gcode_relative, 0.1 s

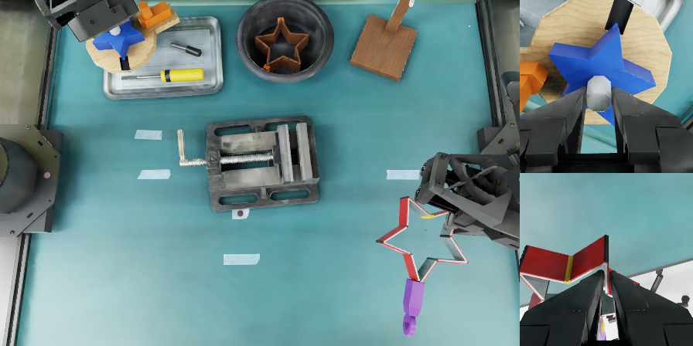R -98 -216 230, -16 8 -98, -37 -93 -1, 3. L 261 271 101, 1 1 -100, -53 85 1, 18. Camera -139 0 674, 23 2 -97, 0 -100 -2

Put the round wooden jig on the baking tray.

T1 G91 G1 X0.0 Y0.0 Z0.0 A0.0 B0.0 C0.0 S0.0
T2 G91 G1 X0.0 Y0.4 Z-2.9 A0.0 B0.0 C0.0 S0.0
